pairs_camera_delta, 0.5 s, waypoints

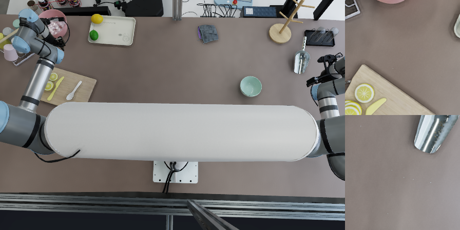R 813 -176 1469, -6 25 97, 98 -16 10, 87. L -669 -372 1489, 3 28 96, 95 -30 6, 68. Camera 1561, 0 -27 -96

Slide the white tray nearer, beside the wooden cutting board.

L: position x=+137 y=-122 z=+55 rotation rx=-0.4 ry=-13.7 rz=-43.7 grip=-23
